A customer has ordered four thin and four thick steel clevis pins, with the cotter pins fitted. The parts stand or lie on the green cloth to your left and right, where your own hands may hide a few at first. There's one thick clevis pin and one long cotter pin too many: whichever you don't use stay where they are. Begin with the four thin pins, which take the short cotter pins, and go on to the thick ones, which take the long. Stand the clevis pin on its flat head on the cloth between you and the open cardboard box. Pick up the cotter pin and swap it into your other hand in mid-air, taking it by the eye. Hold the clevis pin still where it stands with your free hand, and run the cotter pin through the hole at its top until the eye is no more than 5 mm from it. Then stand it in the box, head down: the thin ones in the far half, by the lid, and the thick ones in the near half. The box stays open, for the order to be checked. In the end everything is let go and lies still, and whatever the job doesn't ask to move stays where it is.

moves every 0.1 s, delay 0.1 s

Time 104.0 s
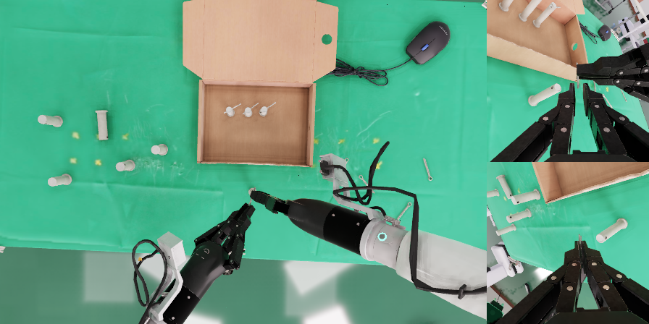C592 R500694227432572516567569473002e596599167 L500693222558537573568429483008e405613141

L501500501500500500493
hold
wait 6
R500500500500500500514
R500500500500500500511
R500500499500500500508
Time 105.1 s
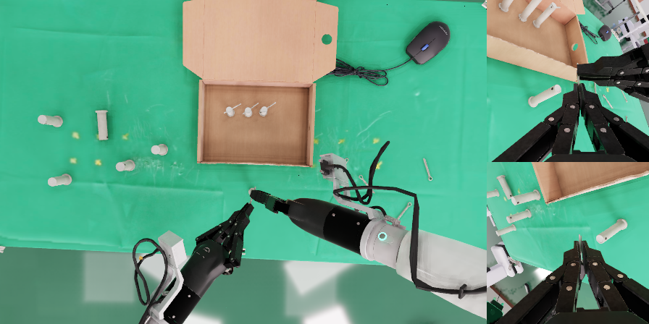C592 R500694227432572516567569473007e596599167 L500693222558538573568429483001e405613141

hold
hold
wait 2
R505495499501500502500
R510489498503500504500
R515492493506499503500
